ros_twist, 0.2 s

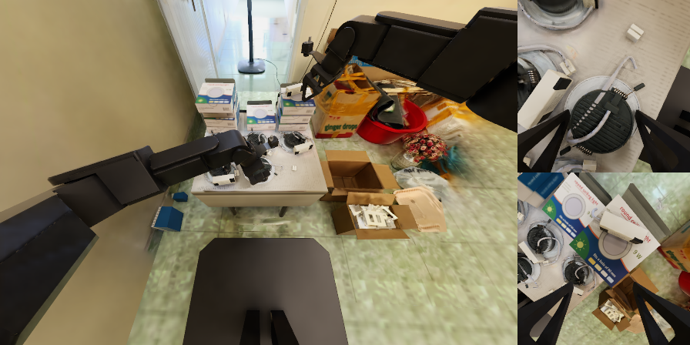R 719 -159 167, 20 22 -96, 73 -68 0, 89. L 500 27 17, 17 -37 -91, -91 -41 0, 98. Base. Camera 221 27 463, 51 0 -86, 0 -100 0

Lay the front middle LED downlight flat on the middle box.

right_twist: {linear: {x: 0.009, y: -0.020, z: 0.030}, angular: {x: 0.00, y: -0.04, z: -0.02}}
right_gripper: {position: 0.090}
left_twist: {linear: {x: 0.008, y: -0.001, z: 0.010}, angular: {x: -0.01, y: -0.01, z: 0.00}}
left_gripper: {position: 0.100}
cmd_vel: {linear: {x: 0.000, y: 0.000}, angular: {z: 0.00}}
